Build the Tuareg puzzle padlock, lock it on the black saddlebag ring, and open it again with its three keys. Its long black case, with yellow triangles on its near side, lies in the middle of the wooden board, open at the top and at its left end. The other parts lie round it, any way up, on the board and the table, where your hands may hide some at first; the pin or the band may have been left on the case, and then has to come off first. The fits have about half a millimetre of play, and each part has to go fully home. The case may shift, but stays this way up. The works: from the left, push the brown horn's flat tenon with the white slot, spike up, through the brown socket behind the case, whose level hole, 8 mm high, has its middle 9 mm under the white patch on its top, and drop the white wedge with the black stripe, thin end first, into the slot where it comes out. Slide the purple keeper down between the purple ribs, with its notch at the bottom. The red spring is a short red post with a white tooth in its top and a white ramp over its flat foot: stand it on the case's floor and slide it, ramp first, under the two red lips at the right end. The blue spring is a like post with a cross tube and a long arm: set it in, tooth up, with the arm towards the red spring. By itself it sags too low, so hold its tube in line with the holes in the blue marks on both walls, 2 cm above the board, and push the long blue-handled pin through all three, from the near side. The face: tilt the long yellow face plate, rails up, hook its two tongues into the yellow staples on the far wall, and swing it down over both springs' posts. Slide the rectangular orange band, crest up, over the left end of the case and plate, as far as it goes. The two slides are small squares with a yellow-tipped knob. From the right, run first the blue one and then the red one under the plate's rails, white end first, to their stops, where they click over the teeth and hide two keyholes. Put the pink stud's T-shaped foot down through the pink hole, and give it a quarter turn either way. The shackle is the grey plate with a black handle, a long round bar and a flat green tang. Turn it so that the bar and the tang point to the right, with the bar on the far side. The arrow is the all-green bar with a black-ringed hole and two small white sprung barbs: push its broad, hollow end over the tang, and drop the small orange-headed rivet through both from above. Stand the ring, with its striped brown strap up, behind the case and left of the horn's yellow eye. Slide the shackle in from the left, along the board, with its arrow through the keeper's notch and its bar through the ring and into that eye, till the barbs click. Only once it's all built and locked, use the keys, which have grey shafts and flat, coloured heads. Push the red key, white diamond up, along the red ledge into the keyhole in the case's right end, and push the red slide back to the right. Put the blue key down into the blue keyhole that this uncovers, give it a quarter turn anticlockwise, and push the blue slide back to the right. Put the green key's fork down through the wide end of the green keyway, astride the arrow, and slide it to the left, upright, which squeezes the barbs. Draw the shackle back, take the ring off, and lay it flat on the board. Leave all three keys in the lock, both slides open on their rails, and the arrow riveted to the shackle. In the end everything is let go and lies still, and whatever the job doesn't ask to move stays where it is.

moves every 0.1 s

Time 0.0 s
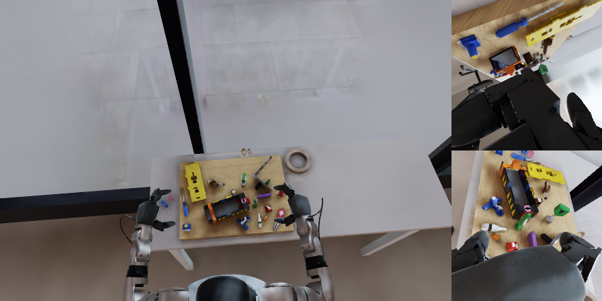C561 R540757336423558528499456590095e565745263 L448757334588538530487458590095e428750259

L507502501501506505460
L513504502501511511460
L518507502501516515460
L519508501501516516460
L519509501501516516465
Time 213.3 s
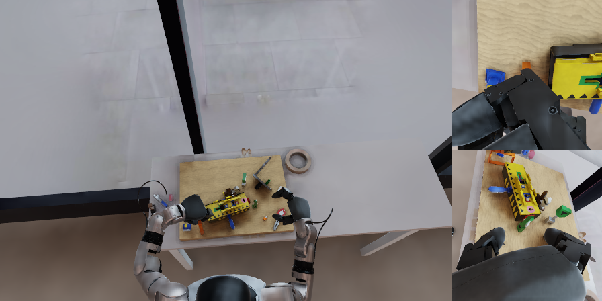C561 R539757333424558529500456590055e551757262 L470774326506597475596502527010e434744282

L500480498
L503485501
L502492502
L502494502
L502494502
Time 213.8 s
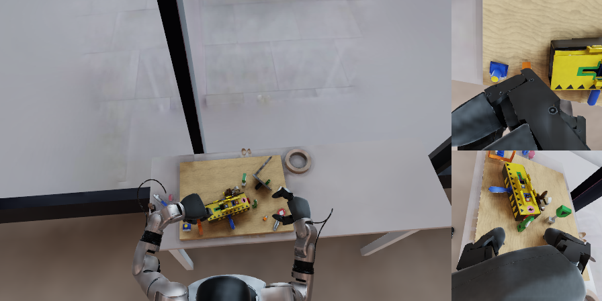C561 R539757333424558529500456590055e551757262 L470770325506596474596501527010e433743283

L501496502
L500498501
L500499501
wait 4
L503497508499495504494
L505495515498490508494
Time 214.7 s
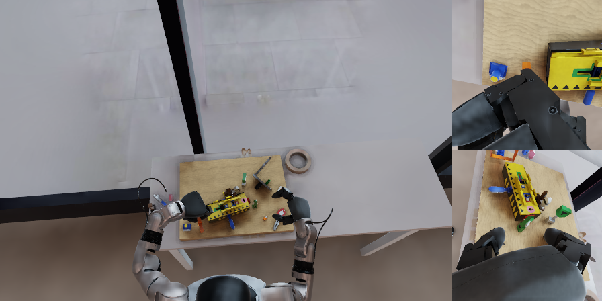C561 R539757333424558529500456590055e551757262 L471768328506597475595502530010e434743284

L505496513497490507494
L503503511497491507494
L502506511498492507494
L502507512498492508494
L499506507499494506494
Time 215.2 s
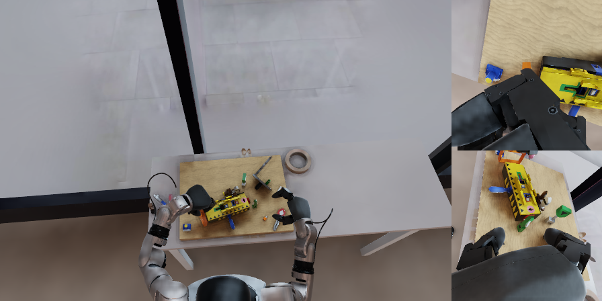C561 R539757333424558529500456590055e551757262 L473768333502596472590511542010e438742288

L498507503499497504494
L498509501
L499511500
L500511500
L499512499
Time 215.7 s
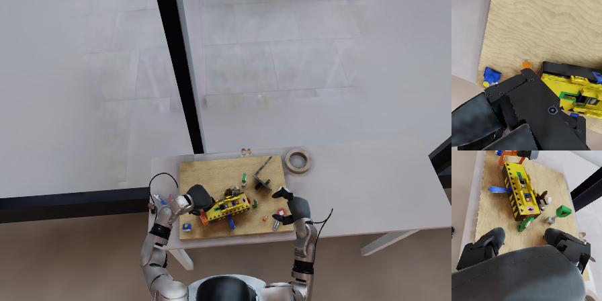C561 R539757333424558529500456590055e551757262 L473771334501596472589512544010e439742288

L499509499
L499507498
L500505498
L500504499
L499503499
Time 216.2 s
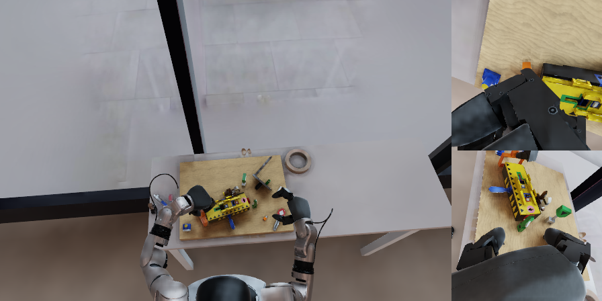C561 R539757333424558529500456590055e551757262 L473772333501596471589512544010e439743288

L499503499
L500502499
L500502499
hold
hold
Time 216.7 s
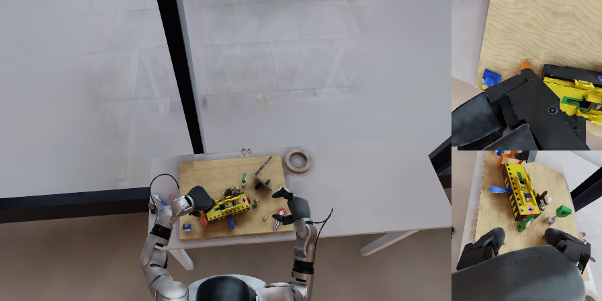C561 R539757333424558529500456590055e551757262 L473773333499596471589513543010e439743288

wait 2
L502501501
L505501502
L506501503
L506499504
L503499504
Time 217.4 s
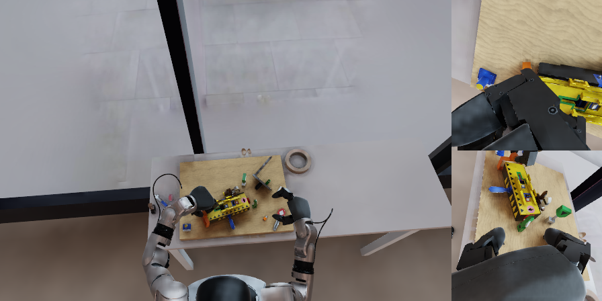C561 R539757333424558529500456590055e551757262 L475774333499596471589514543010e440743288

L501500504
L500500505
L500500505
L500500503
L500499502
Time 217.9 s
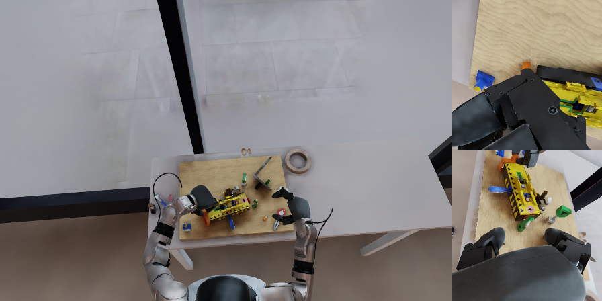C561 R539757333424558529500456590055e551757262 L475774334500596471589513543010e441743289

hold
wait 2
L501500502503504496494
L502500502505508491494
L503500502505511488494
L502501501505511487494
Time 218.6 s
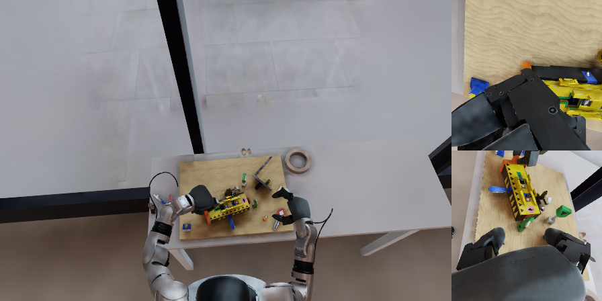C561 R539757333424558529500456590055e551757262 L476774335507597476594502535010e440742289

L501501500503507492494
L499501500501503496494
hold
hold
hold
